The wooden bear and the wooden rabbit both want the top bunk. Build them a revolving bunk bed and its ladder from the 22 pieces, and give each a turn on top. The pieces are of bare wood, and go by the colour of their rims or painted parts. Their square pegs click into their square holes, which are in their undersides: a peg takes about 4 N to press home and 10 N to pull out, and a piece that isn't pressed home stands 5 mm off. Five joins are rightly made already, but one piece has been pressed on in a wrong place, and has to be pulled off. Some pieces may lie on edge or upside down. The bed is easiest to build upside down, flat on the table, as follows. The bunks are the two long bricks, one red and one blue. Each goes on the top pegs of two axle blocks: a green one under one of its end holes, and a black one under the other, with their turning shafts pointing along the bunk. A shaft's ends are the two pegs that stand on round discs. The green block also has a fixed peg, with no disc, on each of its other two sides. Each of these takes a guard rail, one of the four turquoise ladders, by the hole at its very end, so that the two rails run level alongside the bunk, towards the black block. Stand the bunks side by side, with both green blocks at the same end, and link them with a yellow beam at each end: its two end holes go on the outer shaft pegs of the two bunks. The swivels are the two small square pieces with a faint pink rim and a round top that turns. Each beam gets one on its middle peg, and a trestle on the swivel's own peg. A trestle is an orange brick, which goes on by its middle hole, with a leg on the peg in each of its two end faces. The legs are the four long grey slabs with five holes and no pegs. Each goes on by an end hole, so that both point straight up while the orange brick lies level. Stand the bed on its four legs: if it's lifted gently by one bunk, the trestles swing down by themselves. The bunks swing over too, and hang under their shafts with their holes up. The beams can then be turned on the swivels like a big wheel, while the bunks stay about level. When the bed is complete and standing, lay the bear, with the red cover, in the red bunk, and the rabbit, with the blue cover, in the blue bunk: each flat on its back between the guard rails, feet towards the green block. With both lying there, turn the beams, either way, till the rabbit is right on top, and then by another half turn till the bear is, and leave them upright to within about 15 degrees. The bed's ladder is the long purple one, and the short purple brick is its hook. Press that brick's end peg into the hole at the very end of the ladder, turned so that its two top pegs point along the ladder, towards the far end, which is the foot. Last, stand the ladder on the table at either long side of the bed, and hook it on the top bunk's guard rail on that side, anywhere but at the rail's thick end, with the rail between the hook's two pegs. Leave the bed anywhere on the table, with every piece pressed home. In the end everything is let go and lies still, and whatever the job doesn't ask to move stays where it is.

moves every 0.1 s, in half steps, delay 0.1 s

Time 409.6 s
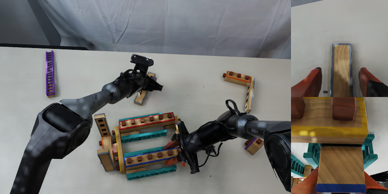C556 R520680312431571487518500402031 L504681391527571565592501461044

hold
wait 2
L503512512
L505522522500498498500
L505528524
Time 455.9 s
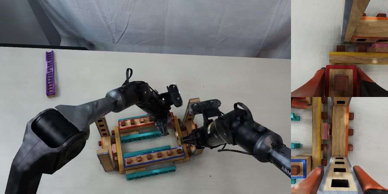C556 R545664320495596527599500517031 L523681345549587509518500402031

R480498499498498504490 L508494506502498496490
R474498499500496506490 L510492508502496496490
R470496499500496506490 L510490510502496494490
R466496500500500508490 L515486511504494494490
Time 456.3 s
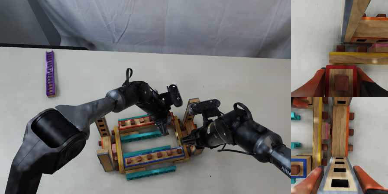C556 R545664320495596527598500518031 L523681345549587509518500402031

R462496502500504510490 L517484515504492492490
R466496502500504510490 L517484515504492492490
R470496503500502508490 L517484515504492492490
R470496503500500508490 L517484515504492492490
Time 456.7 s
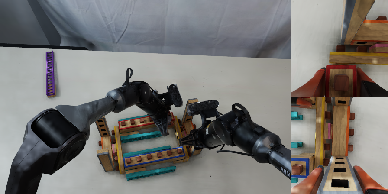C556 R544664320495596527598500519031 L523681345548587509518500402031

R470496503500500508490 L517484515504492492490
R470494503500500508490 L517484515504492492490
R470496503500500508490 L515484515504494492490
R470496503500500508490 L515486513504494492490
R470496503500500508490 L515486513504494494490
R470496503500500508490 L515486513504494494490
R470496503500500508490 L515486513504494492490
R470496503500500508490 L515486513504494492490
R468494503502500510490 L515484515504492492490
R468494503502500510490 L517482515504492492490
R476496503500500508490 L513486511504494494490
R482496503500500506490 L510490510502496496490
R488498503500500504490 L506492506
R492498502 L504494504502496498490
R498498500500502502490 L502498502500498500490
R502500500 L500498500
hold
R502500500
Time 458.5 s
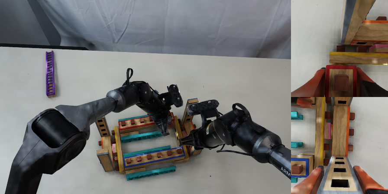C556 R544664320494596527598501519031 L523681345548587509518500402031

hold
hold
hold
hold
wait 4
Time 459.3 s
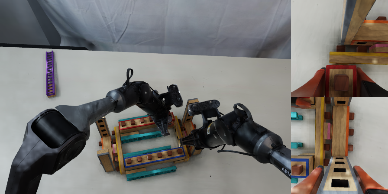C556 R544664320494596527598501518031 L523681345548587509519500402031

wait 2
L498500500
L496502500
R500500500500500500515
R500500500500500500515 L498500500
R500500500500500500512 L498500500500500502515
L498500500500502502515
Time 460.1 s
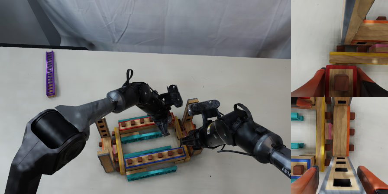C556 R544664320493596527598502518044 L523681344548587510519500402032

L498500500500502502512
L494510498500506504500
L490518496498506504500
L490518496498504504500
